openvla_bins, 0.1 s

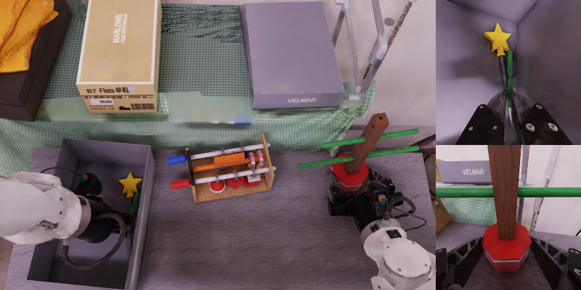R 277 63 1021, -15 -65 74, 99 -15 7, 72. L -181 167 960, 41 27 87, 91 -10 -40, 8. Camera 876, 0 -44 -90

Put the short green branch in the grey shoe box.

128 128 128 128 128 128 89 128 128 128 128 128 128 54
